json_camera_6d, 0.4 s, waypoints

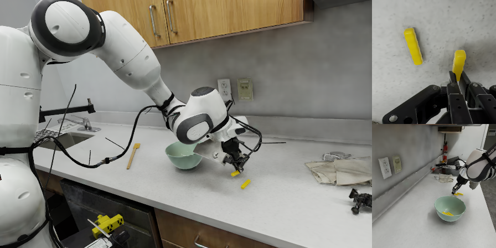R 194 163 828, 43 76 49, -60 -16 78, 10. Camera 473, -15 -94 -31
{"arm": {"position": [0.194, 0.163, 0.828], "rotation": [-0.674, 0.626, -0.392, -0.604, -0.161, 0.780], "gripper": 0.010}}

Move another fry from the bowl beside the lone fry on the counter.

{"arm": {"position": [0.200, 0.169, 0.836], "rotation": [-0.673, 0.628, -0.391, -0.607, -0.167, 0.777], "gripper": 0.000}}
